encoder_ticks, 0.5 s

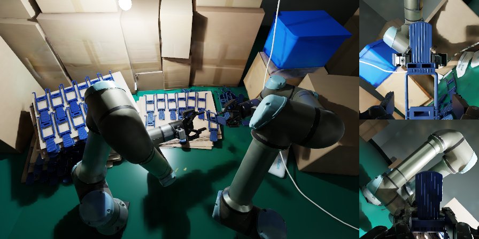R joints 71 -60 90 -24 -50 -53, 421 -140 264, -50 86 8, 59 27 76, 47. L joints 37 -62 139 -253 -97 -129, 418 -66 238, 49 -87 -9, -59 -26 -77, 76. Camera -108 13 992, 57 4 -82, 9 -100 2
2854,1364,3067,1775,1483,1445,47,2474,1344,3626,-825,942,584,76

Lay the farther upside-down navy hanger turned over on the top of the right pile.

2854,1364,3067,1775,1482,1445,28,2469,1381,3548,-784,946,584,76
